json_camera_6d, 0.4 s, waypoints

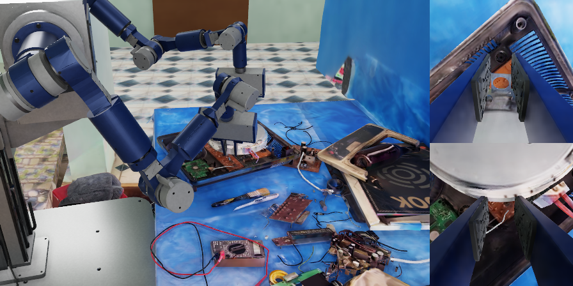R 46 21 1266, 9 52 85, 98 11 -18, 24. L 93 -90 1469, 7 81 58, 98 4 -19, 18. Camera 704, 1 -88 -48
{"right": {"position": [0.046, 0.021, 1.266], "rotation": [0.185, -0.845, 0.501, 0.978, 0.109, -0.177], "gripper": 0.024}, "left": {"position": [0.093, -0.090, 1.469], "rotation": [0.178, -0.586, 0.790, 0.981, 0.045, -0.187], "gripper": 0.018}}

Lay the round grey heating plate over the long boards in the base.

{"right": {"position": [0.047, 0.046, 1.277], "rotation": [0.192, -0.853, 0.485, 0.976, 0.114, -0.186], "gripper": 0.024}, "left": {"position": [0.094, -0.066, 1.480], "rotation": [0.175, -0.584, 0.793, 0.982, 0.042, -0.185], "gripper": 0.000}}
